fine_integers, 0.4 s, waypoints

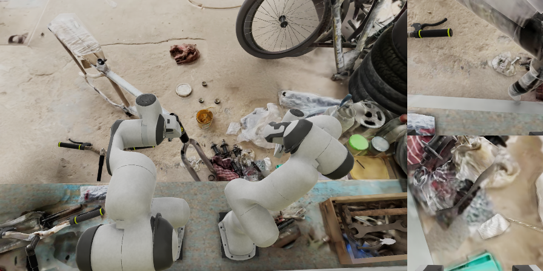R 393 -429 191, -19 9 -98, 91 -36 -21, 46. L 324 181 453, -2 -2 -100, 4 -100 2, 78. Camera -175 16 1390, 48 -3 -88, -3 -100 2
39299,-42894,19118,-24418,-16580,1595,4577,32418,18089,45279,31241,546,-340,7800

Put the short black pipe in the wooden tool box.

44344,-25113,13879,-18218,-22418,139,4536,32422,18091,45283,31241,548,-338,7800
